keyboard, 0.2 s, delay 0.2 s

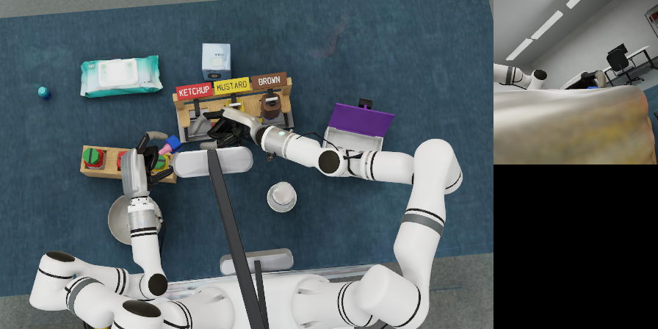R -104 1322 307, -91 -31 -27, -40 51 76, 41, tips -19 92 123, -34 132 145, -32 81 87, -42 81 67, -56 83 54. L -171 1347 295, 80 10 59, -55 -25 79, 35, tips -3 93 122, 13 128 146, 18 80 84, 35 78 77, 50 82 63. Camera 1569, 0 98 19, 100 0 0

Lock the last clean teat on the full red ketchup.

R> z6 L> a12 f9 w6 k5 q2 j6 x35
